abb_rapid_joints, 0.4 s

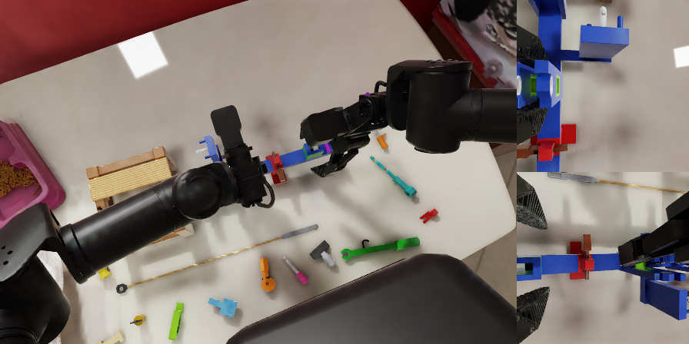R joints -55 -61 86 -116 -23 37 32, 364 -155 128, 9 41 -91, 100 -3 8, 69. L joints -57 25 -95 -97 124 8 71, 378 -6 90, 27 -4 -96, -3 -100 3, 36. Camera 168 29 942, 23 -8 -97, -33 -94 0
T_ROB_R: MoveAbsJ [-55.4,-60.9,86.1,-115.9,-22.7,36.8,32.0], vmax, fine, tool0;
T_ROB_R: g_MoveTo 68.6;
T_ROB_L: MoveAbsJ [-56.9,25.4,-94.6,-96.6,123.6,8.1,70.6], vmax, fine, tool0;
T_ROB_L: g_MoveTo 35.9;

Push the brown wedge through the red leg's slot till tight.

T_ROB_R: MoveAbsJ [-59.6,-60.2,86.2,-117.0,-22.4,43.6,37.8], vmax, fine, tool0;
T_ROB_R: g_MoveTo 47.7;
T_ROB_L: MoveAbsJ [-57.2,25.4,-94.9,-96.6,123.7,7.9,70.6], vmax, fine, tool0;
T_ROB_L: g_MoveTo 0.0;
